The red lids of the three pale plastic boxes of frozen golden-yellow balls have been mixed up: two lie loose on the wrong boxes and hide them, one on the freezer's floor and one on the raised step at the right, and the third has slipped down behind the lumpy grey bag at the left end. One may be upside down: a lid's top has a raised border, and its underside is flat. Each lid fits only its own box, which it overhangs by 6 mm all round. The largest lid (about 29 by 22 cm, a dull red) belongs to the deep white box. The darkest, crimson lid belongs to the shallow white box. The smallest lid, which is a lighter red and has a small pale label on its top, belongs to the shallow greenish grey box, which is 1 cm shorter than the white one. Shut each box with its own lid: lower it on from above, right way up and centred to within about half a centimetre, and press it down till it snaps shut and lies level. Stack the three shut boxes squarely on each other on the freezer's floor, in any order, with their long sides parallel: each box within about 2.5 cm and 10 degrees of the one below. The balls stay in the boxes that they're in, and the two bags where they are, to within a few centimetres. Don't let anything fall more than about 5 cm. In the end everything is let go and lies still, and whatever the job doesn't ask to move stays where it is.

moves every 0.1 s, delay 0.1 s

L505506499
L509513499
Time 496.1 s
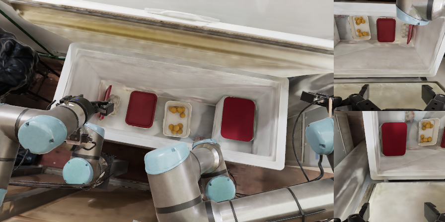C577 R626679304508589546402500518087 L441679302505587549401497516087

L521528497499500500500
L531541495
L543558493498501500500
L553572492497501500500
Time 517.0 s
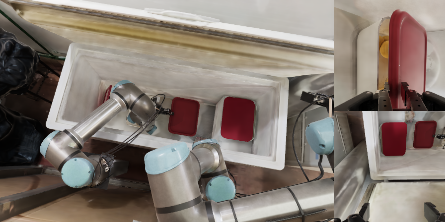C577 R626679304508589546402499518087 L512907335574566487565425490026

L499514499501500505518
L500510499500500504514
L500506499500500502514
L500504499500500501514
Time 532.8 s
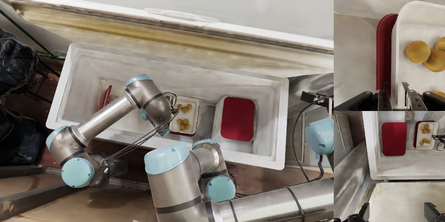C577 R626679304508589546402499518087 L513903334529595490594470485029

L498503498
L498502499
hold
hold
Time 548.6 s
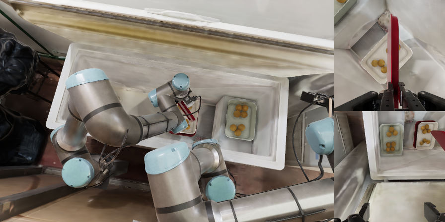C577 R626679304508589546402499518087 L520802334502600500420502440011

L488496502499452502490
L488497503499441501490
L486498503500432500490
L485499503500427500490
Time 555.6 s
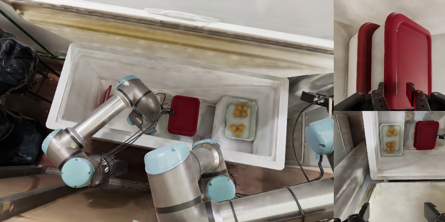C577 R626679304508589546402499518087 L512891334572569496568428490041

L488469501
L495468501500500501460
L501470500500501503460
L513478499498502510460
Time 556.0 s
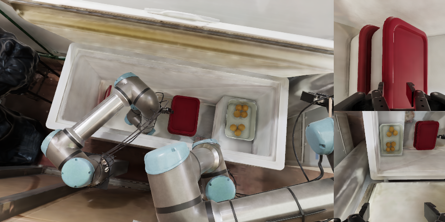C577 R626679304508589546402499518087 L510884334572569496568428490041

L522485498497503517490
L537492496495505527466
L549496494494506536480
L556498493493508541494
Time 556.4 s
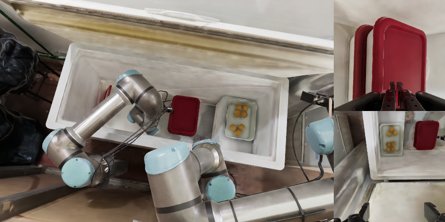C577 R626679304508589546402499518087 L516881334560580492579439490001

L559498492492508544500
L551498493493508540500
L542499494494507534500
L531506495496505524500
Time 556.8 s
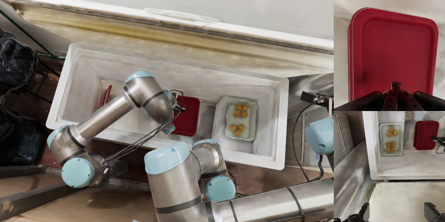C577 R626679304508589546402499518087 L529882332528595484594470487000

L522513497498503515500
L514518498499502508500
L509520499500501504500
L504519499
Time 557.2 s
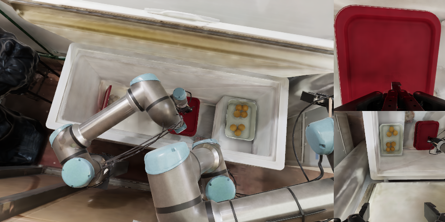C577 R626679304508589546402499518087 L533885331516597482597481485000

L502516499
L501512499
L501510499
L501509499
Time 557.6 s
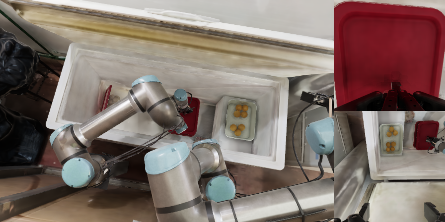C577 R626679304508589546402499518087 L534889331515597482597482485000

L501509499
L501508499
L500509499
L500507499
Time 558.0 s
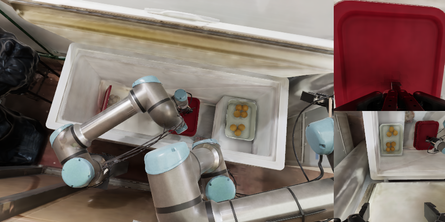C577 R626679304508589546402499518087 L534891331515597482597482485000

L500504499
L500504499
L499503499
L499503499
L499503499
L499503499
L499503499
L499503499
L499503499
L499503499
L499503499
L499503499
R499508500499500500500 L499495499
R498516501497500500500 L500487499
R496537502494500501500 L499467501501504501537
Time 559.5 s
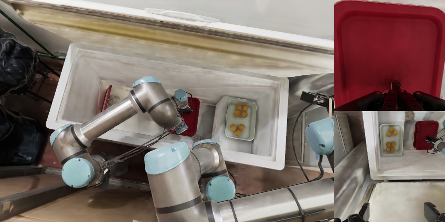C577 R626679304508589545402500518087 L534891331515597482597482485000

R495554503491500501500 L499449503502508501537
R493576504487500502500 L497426507507522502537
R491593505484501503500 L492410510510535503537
R489604505482501503500 L486399512514547504529
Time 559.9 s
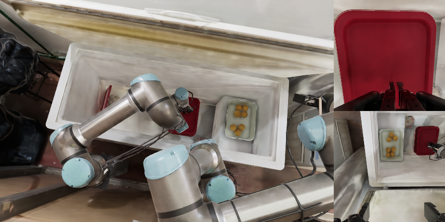C577 R625693305507592538402500518087 L533878332512598483595484474021

R488611505481501503500 L481393514516554505515
R486615506481501503500 L473402514516555505500
R485616507481500503500 L466413514516554505500
R483616508484500501460 L455430514512550504500
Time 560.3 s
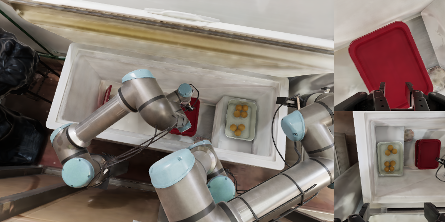C577 R622720306504597523402499519087 L528854336504600493575493434037

R482616509487500499460 L445443514509546502500
R481616510490500497460 L428460516505544501500
R480616511492500496490 L413472519503543501500
R478615512493500495460 L401483519502543500500
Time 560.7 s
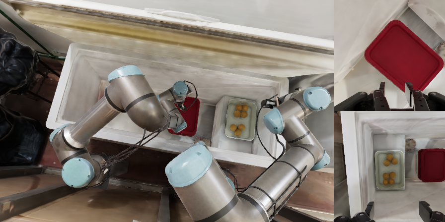C577 R619748309505599513402502519059 L514841340501600499544499410037

R477615512494501495471 L394490520501543500500
R476614512494501495482 L390494520501543500500
R476614512495501495482 L388496519500543500500
R476614513495500495493 L387497519500542500500
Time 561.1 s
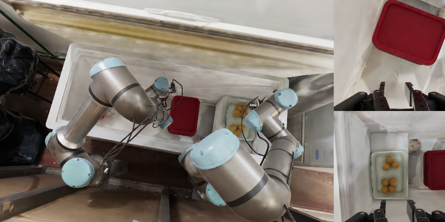C577 R614776312509599507402507519031 L489839345500600500510500400037

R475614513495500495500 L387498519500542500500
R475614513495500495500 L387499519500542500500
R475614512495500495500 L387499519501542500500
R475615512495500495500 L387501519501543500500
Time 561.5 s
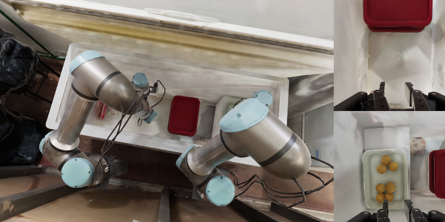C577 R608803316513599503402512519030 L461839351500600499475499403037

R476614513495500495500 L386503518501544500500
R478607512495500495500 L390510516501545500500
R480600511495500496500 L392518514500546500500
R483581508496500497500 L407525509500542500500
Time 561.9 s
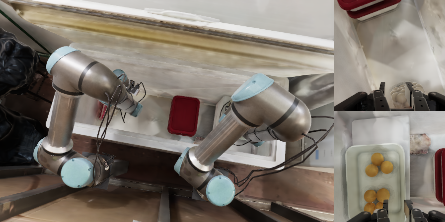C577 R603830320517599499403517518030 L435840356500600500441500419037

R487564506497500497500 L421529507500537500500
R491543504 L441528505499532503500
R494526502 L455526503498528506500
R497514501 L460531501497531512500
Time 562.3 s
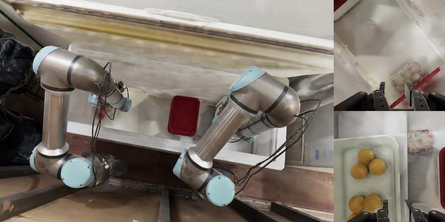C577 R600844321519598496403519518030 L417847358499600500420499441037

R498507501 L461536500496535518500
R499503500 L460548497494543524500
L459558496493549529500
L464563494493550530500
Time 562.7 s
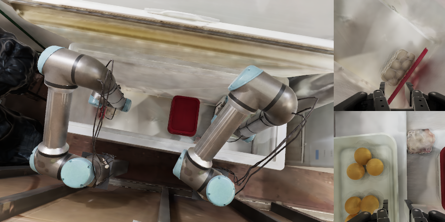C577 R600846321519598496404519518030 L407857358483599499407484468037

L468565494493549529500
L476555494494540524500
L483546495496532519500
L490531497497522513500
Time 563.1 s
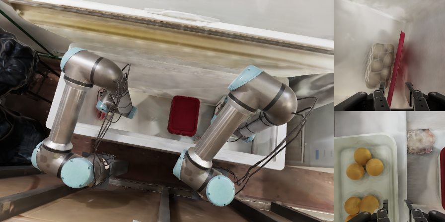C577 R600846321519598496404520518030 L400871356462592505408462505037

L495519498498513508500
L498510499499507504500
L499505500500504502500
L500502500
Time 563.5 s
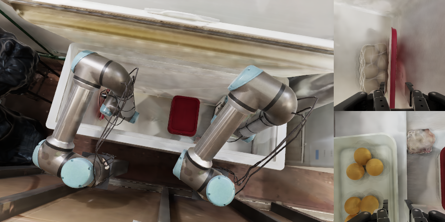C577 R600846321519598496404520518030 L398876356457590508412456515037

hold
hold
hold
hold
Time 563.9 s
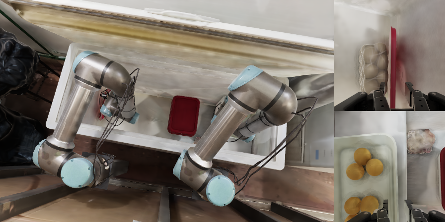C577 R600846321519598496404519518030 L398876356457590509412456516037

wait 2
R500505498
R499511494500499500500
R499520492500498500500
R499529489
R501534490
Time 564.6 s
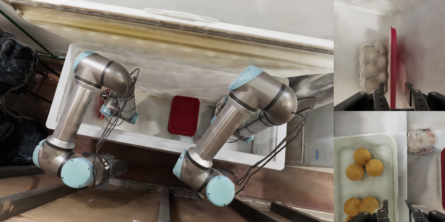C577 R600848320519598496403520517030 L398876356457590509412456516037

R503537493
R504537495
R505535497
R505532498
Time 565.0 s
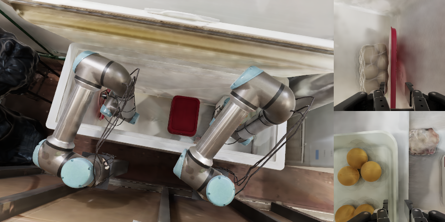C577 R600857318519598497403520516030 L398876356457590509412456516037

R504529498
R503520498500499500470
R502513499500499500470
R501507499500499500470
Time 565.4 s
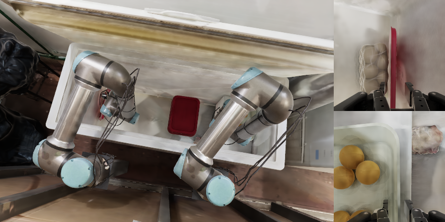C577 R602863318519598497403520516030 L398876356457590509412456516037

R500504499
R499503499500500500483
R499502499500500500495
R499502499500500500495
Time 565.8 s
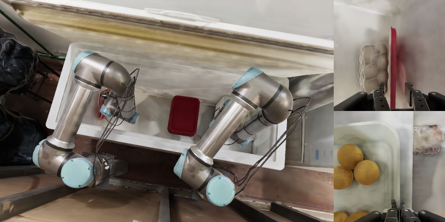C577 R602863318519598497403520515005 L398876356457590509412456516037

R499502499500500500495
R499502499
R499502499
R499502499
R499502499
R499502499
R499502499
R499502499
R499497499499500497495
R500492498499500494495
R500487498498500491495
R500482499498500490495
R500474500499500492494
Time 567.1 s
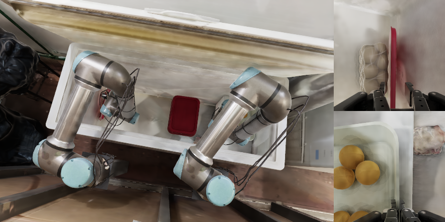C577 R601861318524597496404524515005 L398876356457590509412456516037

R499467501500500494494
R489469503500500496494
R478473505
R457482508
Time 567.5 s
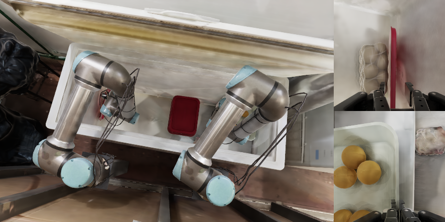C577 R600855318528596495405529515005 L398876356457590509412456516037

R440488511
R422494514
R409498516
R401504517
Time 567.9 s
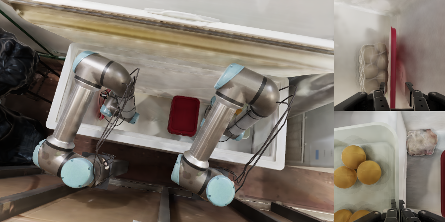C577 R585852321529596495405529515005 L398876356457590509412456516037

R397509517
R396517518
R396523517
R398533517
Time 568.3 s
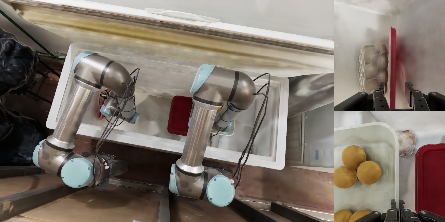C577 R560854326529596495405529515005 L398876356457590509412456516037

R399541515
R402547514
R403551514
R412550512
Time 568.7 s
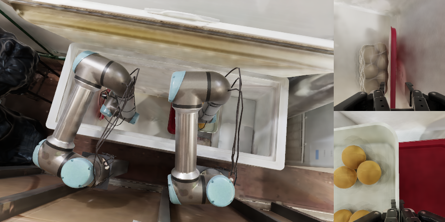C577 R536864331529596495406529515005 L398876356457590509412456516037

R419547511
R436538509
R449531507
R467521504
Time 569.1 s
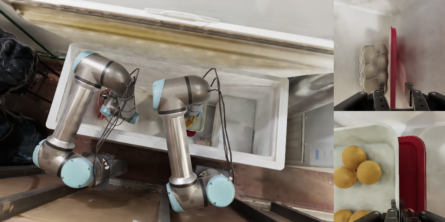C577 R518875334529596495406529515005 L398876356457590509412456516037

R480513502
R490508500
R495504499
R498503499
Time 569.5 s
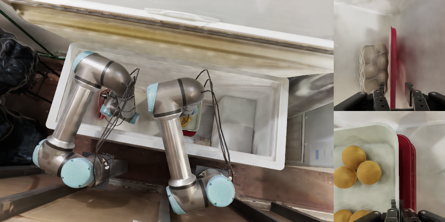C577 R513877335529596495406529515005 L398876356457590509412456516037

R499502499
hold
hold
hold
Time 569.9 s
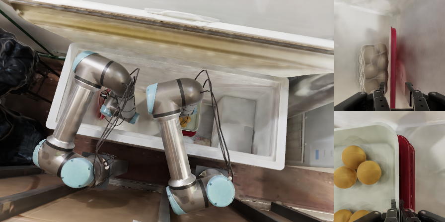C577 R513878335529596495406530515005 L398876356457590509412456516037

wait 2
R499505499
R497510497
R496514497
R495515497
R496514498
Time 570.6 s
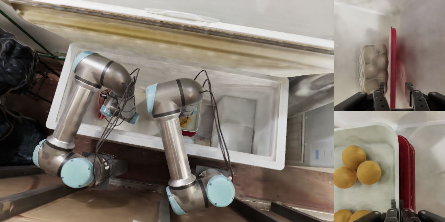C577 R513880334529595495406530515005 L398876356457590509412456516037

R497513499
R498510500500500500524
R498507500500500500524
R499504501500500500524
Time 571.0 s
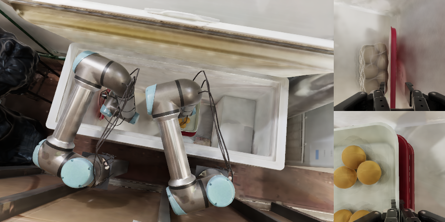C577 R512883334529595495406530515005 L398876356457590509412456516037

R499502501500500500524
R499502500500500501515
hold
hold
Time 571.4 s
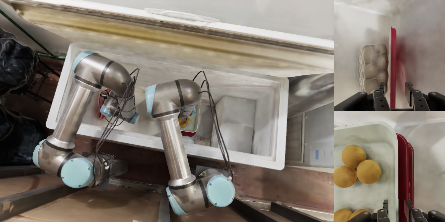C577 R512884334529595495406530515029 L398876356457590509412456516037

hold
hold
hold
hold
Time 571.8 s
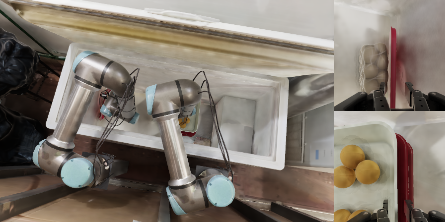C577 R512884334529596495405529515030 L398876356457590509412456516037

R498492500 L496506501
R496484500 L493513502
R492468501 L486524504
R489453503 L481534506
R502448501501500501500 L479536506
R516447498501500503500 L480536506
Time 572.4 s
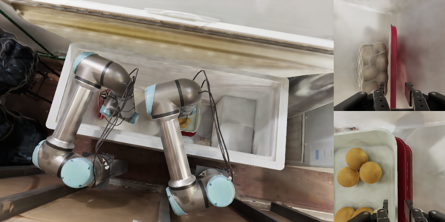C577 R510876334529596495405529514030 L395882357457590509412456517037

R540447494501501505500 L482532505
R561446491502501507500 L485528504
R577444489502501508500 L487524503
R587442487502501509500 L489521502
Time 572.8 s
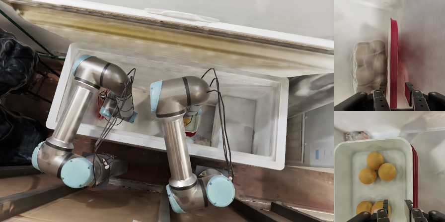C577 R521864332524597495404525515030 L391890358457590509412456517037

R592440485502501510500 L491515502501500500463
R595440484502501510500 L494511501501500500463
R596439484503501511500 L496506501500500500463
R597439484503502511500 L498503501
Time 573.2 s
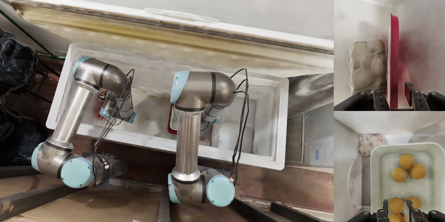C577 R543850328516599496403516516030 L389893358457590509412456516029

R597439484503502510500 L498501501500500500471
R597440484502502510500 L499501500500500500485
R591444484502501509500 L499501500500499500488
R584448485502501509500 L499501500500499500488
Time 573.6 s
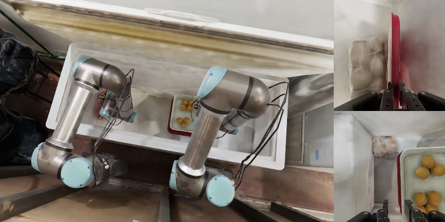C577 R566836323507600498402507518030 L389894359457590509412456516012

R568458487502501507500 L500500499500499500488
R554466490501501506500
R536477494501500504500
R522486496
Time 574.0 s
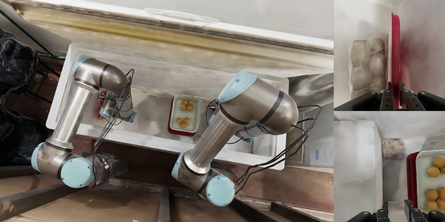C577 R582826320501600499402501519030 L389894359457590509412456516012

R512492498
R506495499
R503497500
R501498501
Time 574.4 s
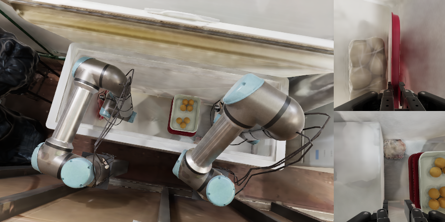C577 R585825319500600500402500519030 L389894359457590509412456516012

hold
hold
hold
hold
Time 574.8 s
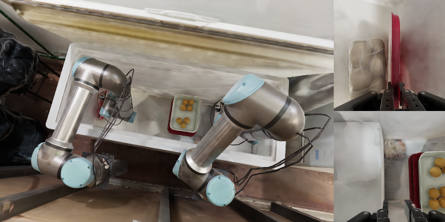C577 R585824319500600500402500519030 L389894358457590509412456516012

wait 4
L500492502
L500484502
L500465501
L499448500
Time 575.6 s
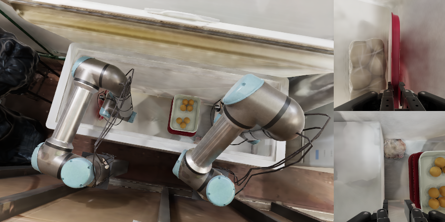C577 R585824320500600500402500519030 L389891358457590509412456516012

L499426500
L499409499
L500398499500498498490
L501391498501495497490
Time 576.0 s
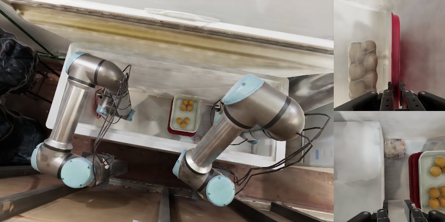C577 R585824320500600500402500519030 L389873359457590509412456516012

L503388497502485491490
L505386496503476486490
L507386495504468481490
L509386495504463478490
